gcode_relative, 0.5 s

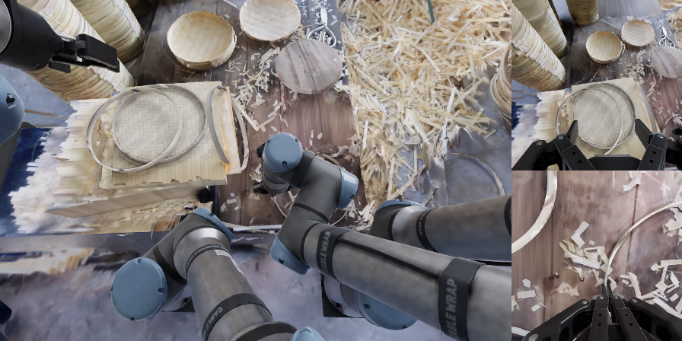R 260 -33 95, 0 0 -100, 13 -99 0, 4. L 375 308 496, 48 -2 -88, -1 -100 2, 87. Camera 68 6 821, 34 3 -94, 3 -100 -2

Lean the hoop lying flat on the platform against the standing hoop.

T1 G91 G1 X-0.2 Y0.4 Z53.5 A0.0 B0.0 C0.0 S0.0
